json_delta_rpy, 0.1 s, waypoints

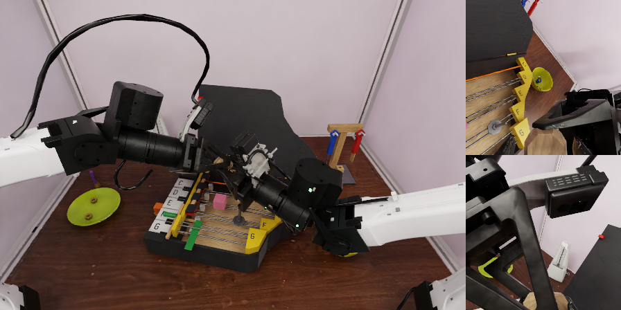R 220 8 304, 63 77 11, 74 -63 23, 30. L 221 17 307, 22 -87 -44, -64 -47 61, 49. Camera -163 -8 630, 78 -1 -62, -2 -100 -1

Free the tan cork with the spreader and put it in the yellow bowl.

{"right": {"position": {"x": -0.5, "y": -1.0, "z": -2.9}, "rotation": {"roll": -1.1, "pitch": -0.5, "yaw": -0.2}, "grip": 0.00}, "left": {"position": {"x": -7.1, "y": 24.1, "z": 11.6}, "rotation": {"roll": -0.3, "pitch": 1.8, "yaw": 0.8}}}
